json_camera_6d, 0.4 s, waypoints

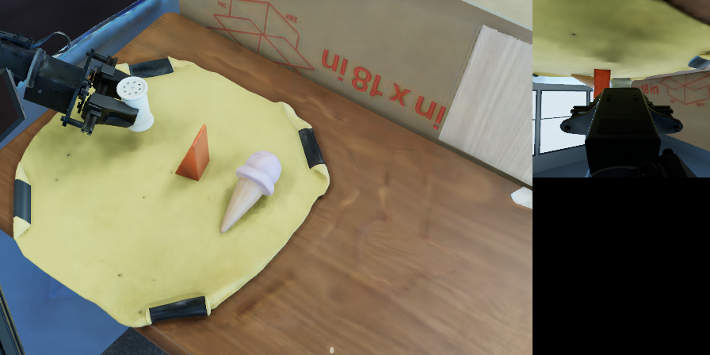R -138 -74 671, 90 33 28, 11 -80 59, 25. Camera 549, 0 -59 -81
{"arm": {"position": [-0.138, -0.074, 0.671], "rotation": [-0.423, 0.500, 0.756, 0.112, -0.799, 0.591], "gripper": 0.025}}

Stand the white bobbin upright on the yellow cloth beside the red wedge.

{"arm": {"position": [-0.142, -0.076, 0.671], "rotation": [-0.429, 0.500, 0.752, 0.094, -0.803, 0.588], "gripper": 0.000}}
